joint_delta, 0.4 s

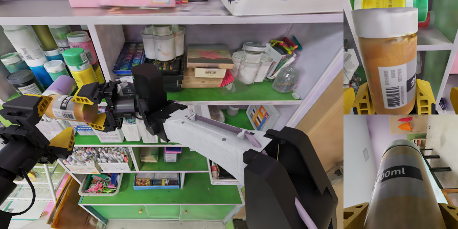R joints 39 123 101 19 -56 89, 365 233 357, -8 100 -2, -3 -2 -100, 62. L joints 19 47 33 15 28 -89, 322 269 370, 99 -15 0, -1 -2 100, 93. Camera 72 8 617, 73 0 -69, 0 -100 -1

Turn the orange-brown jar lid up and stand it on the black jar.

R500500500500500500488 L443577509555356493501
